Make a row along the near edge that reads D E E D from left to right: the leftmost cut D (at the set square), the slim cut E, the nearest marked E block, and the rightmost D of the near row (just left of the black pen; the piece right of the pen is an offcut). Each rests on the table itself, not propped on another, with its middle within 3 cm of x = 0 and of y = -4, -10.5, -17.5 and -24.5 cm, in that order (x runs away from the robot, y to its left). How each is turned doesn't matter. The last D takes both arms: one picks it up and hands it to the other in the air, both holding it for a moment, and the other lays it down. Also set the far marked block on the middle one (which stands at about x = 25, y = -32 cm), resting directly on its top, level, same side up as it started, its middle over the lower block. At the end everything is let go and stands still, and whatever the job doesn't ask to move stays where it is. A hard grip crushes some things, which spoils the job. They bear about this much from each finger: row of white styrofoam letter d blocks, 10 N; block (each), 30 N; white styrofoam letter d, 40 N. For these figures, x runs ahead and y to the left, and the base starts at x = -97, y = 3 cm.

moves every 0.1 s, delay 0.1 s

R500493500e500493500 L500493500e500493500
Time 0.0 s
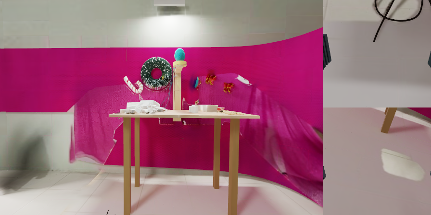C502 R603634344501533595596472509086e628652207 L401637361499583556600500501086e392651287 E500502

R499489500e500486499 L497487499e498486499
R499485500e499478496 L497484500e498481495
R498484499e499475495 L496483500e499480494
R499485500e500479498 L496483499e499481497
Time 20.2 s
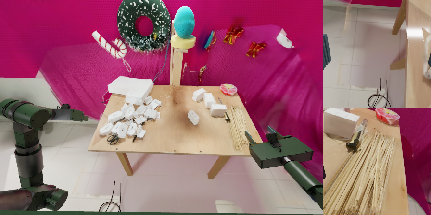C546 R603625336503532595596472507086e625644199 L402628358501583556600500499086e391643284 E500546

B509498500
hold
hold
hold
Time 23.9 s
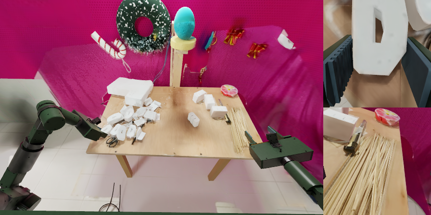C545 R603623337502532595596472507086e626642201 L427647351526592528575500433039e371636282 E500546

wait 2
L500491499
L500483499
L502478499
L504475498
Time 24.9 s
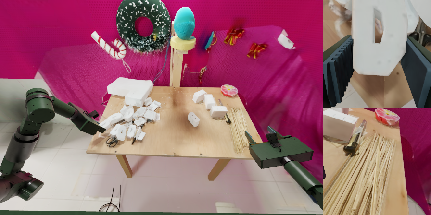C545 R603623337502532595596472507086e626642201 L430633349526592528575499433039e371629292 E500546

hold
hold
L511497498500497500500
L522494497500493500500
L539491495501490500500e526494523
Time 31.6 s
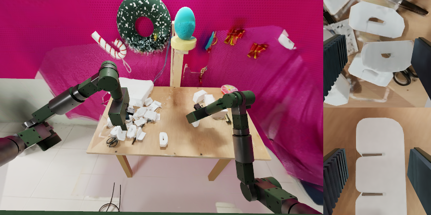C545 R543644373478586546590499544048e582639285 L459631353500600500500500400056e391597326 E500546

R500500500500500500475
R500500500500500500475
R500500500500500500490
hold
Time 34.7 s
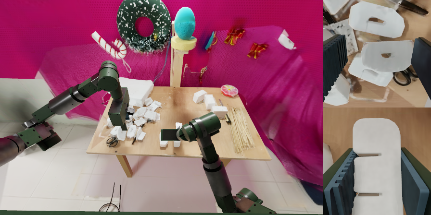C545 R519644344500586551600501499028e561642269 L459631353500600500500500400056e391597326 E500546

hold
R500500500500500500529
R500500500500500500529
R500500500500500500515
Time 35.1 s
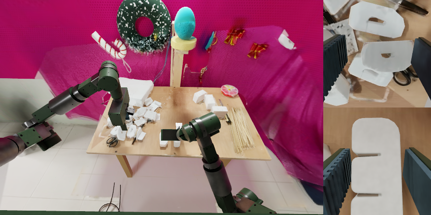C545 R519644344500586551600501499049e561642269 L459631353500600500500500400056e391597326 E500546

hold
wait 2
R500489501
R501479501
R504473504500492500500
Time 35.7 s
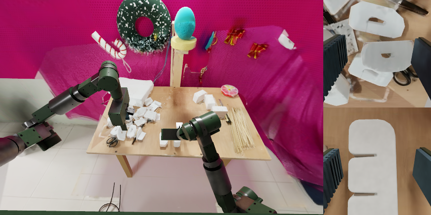C545 R520642344500586550600500499057e562641271 L459631353500600500500500400056e391597326 E500546

R508470506501484500500
R522476515501480501500
R533483523501478501500
R539489526501478501500
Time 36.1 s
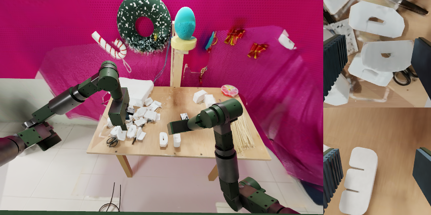C545 R525631348487586549597501524057e567638280 L459631353500600500500500400056e391597326 E500546

R539491526501477502500
R539492526501477502500
R539492525501477501500
R539492525501477501500
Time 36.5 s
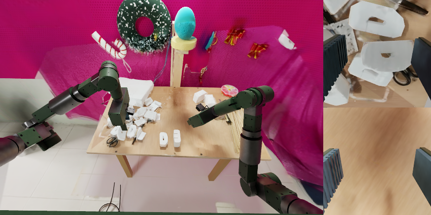C545 R541628358469585542582502557057e584637289 L459631353500600500500500400056e391597326 E500546

R539492525501477501500
R539492525501477501500e551481522
R539491525501477502500e551477522
R541491526501477501500
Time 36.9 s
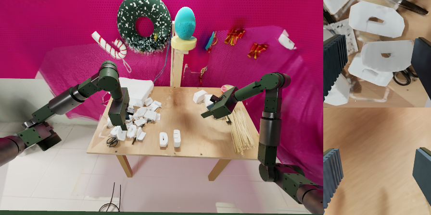C545 R557625368454584529556502583057e603630298 L459631353500600500500500400056e391597326 E500546

R540491526501477501500
R538495524501478501500
R537499523501479501500e533468518
R531506519501480501500e528471515
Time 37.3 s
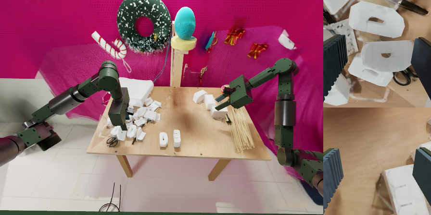C545 R573623378445583513524501597057e617618307 L459631353500600500500500400056e391597326 E500546

R526510516501482501500
R513506509500491501500
R504500503
hold
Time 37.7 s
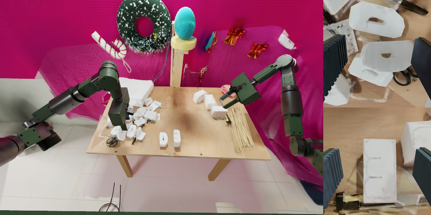C545 R582626383443582503505500600057e624610311 L459631353500600500500500400056e391597326 E500546

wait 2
R498508501
R497517501501499500500
R497519501
R498519500
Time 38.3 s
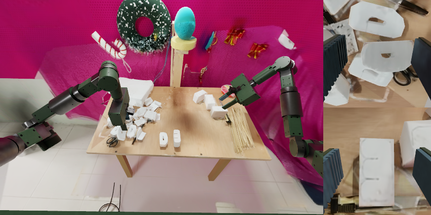C545 R581629384443582504504499600057e624611310 L459631353500600500500500400056e391597326 E500546

R499516500
R499515500
R499514500
R500514500
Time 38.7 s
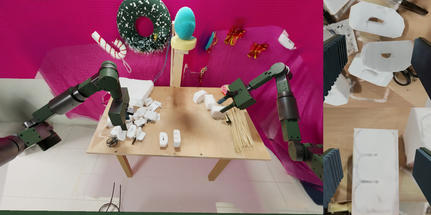C545 R581636384443582504504498600057e624614308 L459631353500600500500500400056e391597326 E500546

R500514500
R500514499
R500508499
R500502500
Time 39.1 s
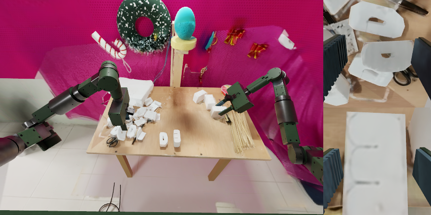C545 R581641384443582503504499600057e624616306 L459631353500600500500500400056e391597326 E500546

hold
hold
R500500500500499500476
R500500500500499500476
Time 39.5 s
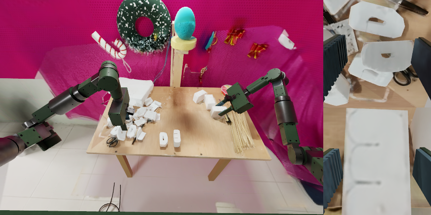C545 R581642384443582503504499600050e624616306 L459631353500600500500500400056e391597326 E500546

R500500500500500500490
R500500500500500500495
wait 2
R500492498500500500506
R500484495
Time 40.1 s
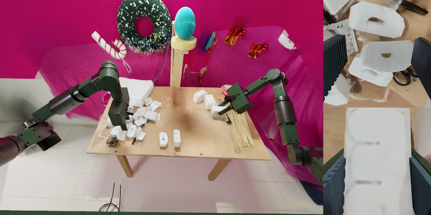C545 R581642384443582503504499600037e624616306 L459631353500600500500500400056e391597326 E500546

R499480491
R498477489
R499487493
R500497498
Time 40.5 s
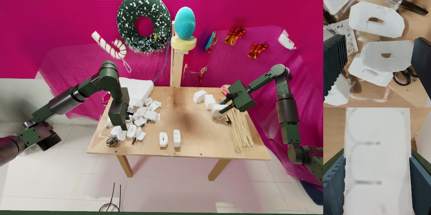C545 R579635380443582502503499600037e624616306 L459631353500600500500500400056e391597326 E500546

hold
hold
R492499495500509500500
R483499490500518500500
R478501487500522500500
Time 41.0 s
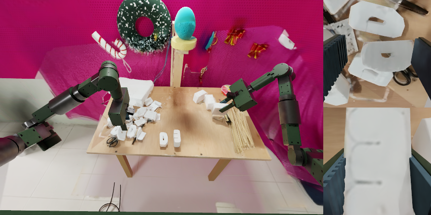C545 R578633379443582509513499599037e623619304 L459631353500600500500500400056e391597326 E500546

R477501486500524500500
R477500485500524500500
R477500485500524500500
R476500485500523500500
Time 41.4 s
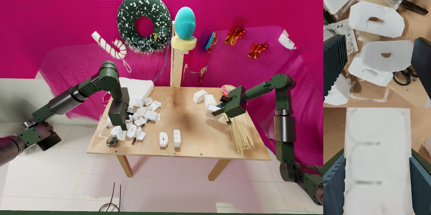C545 R569633374450582528548499588037e617630295 L459631353500600500500500400056e391597326 E500546

R476500485501523500500
R476500485501524500500
R476500485500524500500
R476499485500524500500
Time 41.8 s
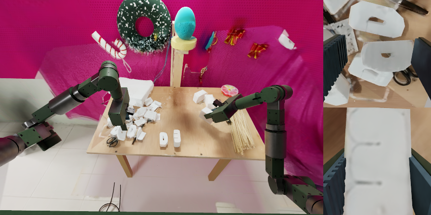C545 R559632368464582545577499564037e606637288 L459631353500600500500500400056e391597326 E500546

R476499485500524500500
R475499484500524500500e468505494
R475498483500524500500e466502495
R476499482500523499500
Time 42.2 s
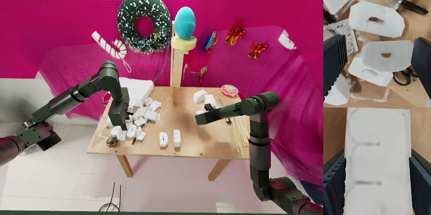C545 R549632362482582555595500531037e592640285 L459631353500600500500500400056e391597326 E500546

R477499481500523500500
R479501473501518500500
R481503465501511500500
R487511468500505500500
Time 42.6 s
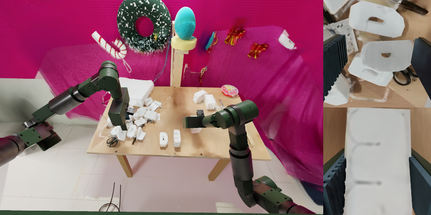C545 R541632352499581558600500502037e578642280 L459631353500600500500500400056e391597326 E500546

R493518475e490513466
R497518487e493511469
R499516495
R500513498
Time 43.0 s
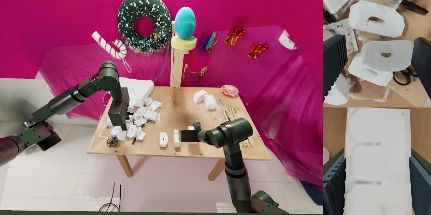C545 R538639343501582558600500499037e575646269 L459631353500600500500500400056e391597326 E500546

R500510499
R500505500
hold
Re496500497
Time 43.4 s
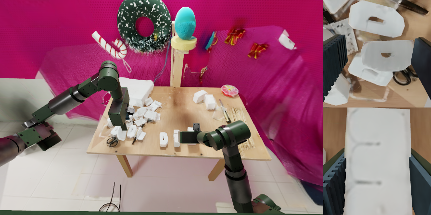C545 R538642344501581558600500499037e576647267 L459631353500600500500500400056e391597326 E500546

Re496500497
hold
hold
hold
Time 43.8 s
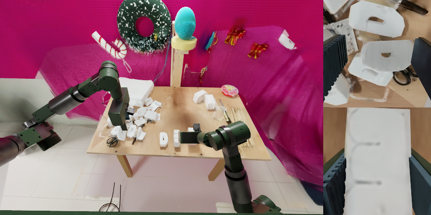C545 R538642344501581558600500499037e575647266 L459631353500600500500500400056e391597326 E500546

R500500500500500500540
R500500500500500500540
R500500500500500500534
R500500500500500500514
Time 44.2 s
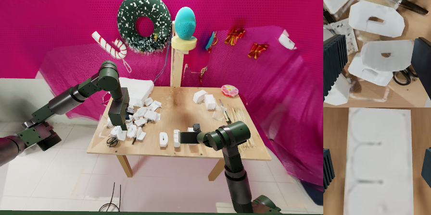C545 R538642344501581558600500499077e575647266 L459631353500600500500500400056e391597326 E500546

hold
hold
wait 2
R500490501
R500479501
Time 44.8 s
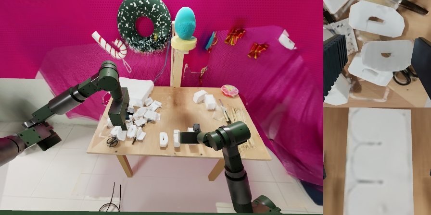C545 R538642343501582558600500499085e575647267 L459631353500600500500500400056e391597326 E500546

R503473511500496501500
R506471521500493503500
R512479537500493504500e499488525
R517488548500493503500e505489523
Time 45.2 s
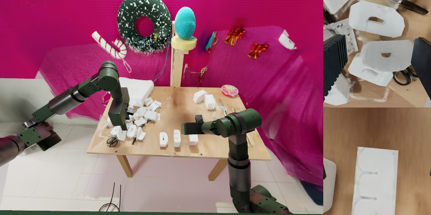C545 R538633347496582557600502505085e573643275 L459631353500600500500500400056e391597326 E500546

R518492552500492503500
R518492552501491504500
R518492552501492504500
R519493552500492504500
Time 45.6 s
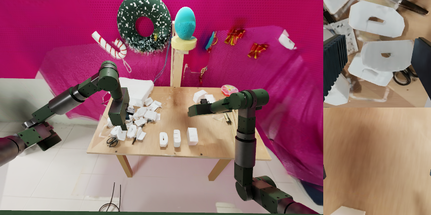C545 R547629371483581556598507519085e578637287 L459631353500600500500500400056e391597326 E500546

R519492552500491504500
R518491552500491503500
R518491552500492503500
R519491552501492504500
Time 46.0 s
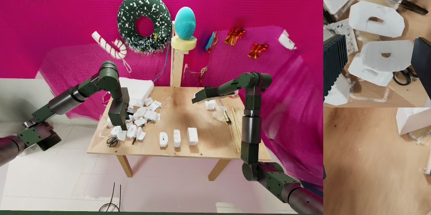C545 R554626392472580552594512532085e586629299 L459631353500600500500500400056e391597326 E500546

R518494549501492504500
R516497546500493503500
R513502537500494503500
R511504530500495503500
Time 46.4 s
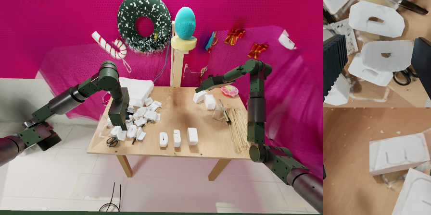C545 R561625412462579549589516543085e592619310 L459631353500600500500500400056e391597326 E500546

R506503516500497501500
R502499504
hold
hold
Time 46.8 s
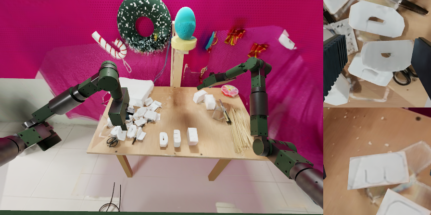C545 R564627418460578548587517546085e595615313 L459631353500600500500500400056e391597326 E500546

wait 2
R496508500
R491516500500498501500
R491518500
R492518500
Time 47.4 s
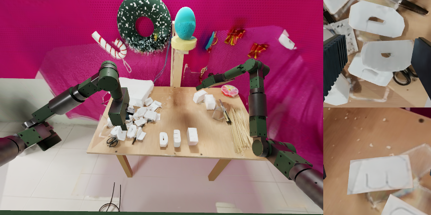C545 R562629419458577548586517547085e594616312 L459631353500600500500500400056e391597326 E500546

R495516500
R498515500
R500514500
R500514500
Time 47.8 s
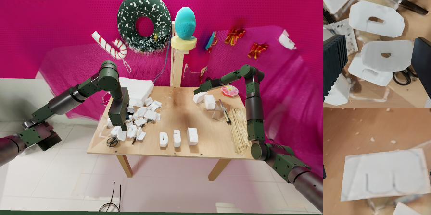C545 R561636419458577548586517548085e593618310 L459631353500600500500500400056e391597326 E500546

R500514500
R500514499
R500508499
R500502500
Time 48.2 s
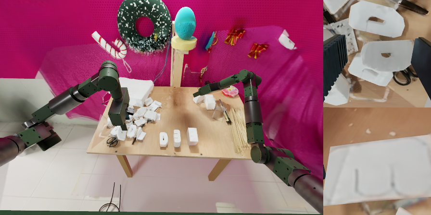C545 R561641419458577548586517548085e593620309 L459631353500600500500500400056e391597326 E500546

hold
hold
R500500500500499500481
R500500500500499500481
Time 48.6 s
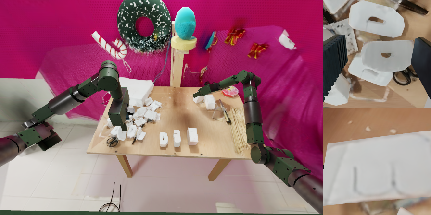C545 R560642419458577547586517548080e593620309 L459631353500600500500500400056e391597326 E500546

R500500500500500500492
hold
hold
hold
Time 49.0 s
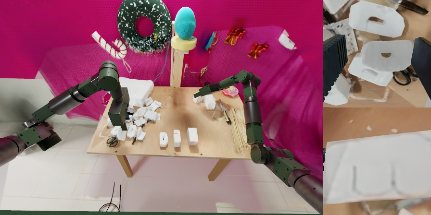C545 R560642419458577547586517548069e593620309 L459631353500600500500500400056e391597326 E500546

R500492500500500500507
R500484500
R500476500
R500470500
R500470500
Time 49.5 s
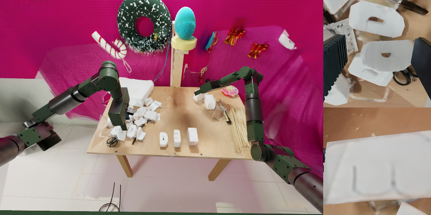C545 R560635418458577547586518548069e593618310 L459631353500600500500500400056e391597326 E500546

R500471501
R500483501
R500495501
hold
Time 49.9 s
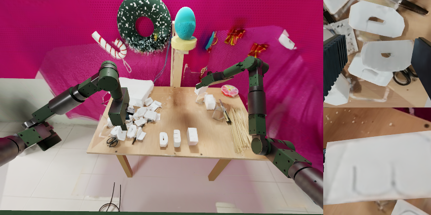C545 R560625419458577548586517548069e593614314 L459631353500600500500500400056e391597326 E500546

hold
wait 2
R507499492
R515499485
R519500480
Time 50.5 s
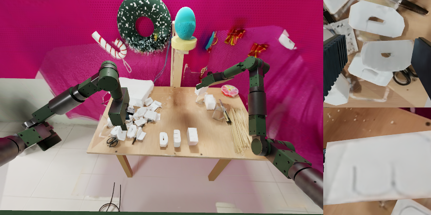C545 R561625417458577547586517549069e594615313 L459631353500600500500500400056e391597326 E500546

R522500478
R521500480
R519501482
R512505488
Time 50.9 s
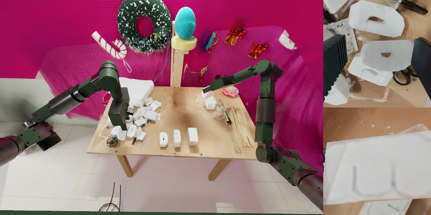C545 R570625408458577548586517549069e598620309 L459631353500600500500500400056e391597326 E500546

R506508494
R502508498
R501509500
R500505500
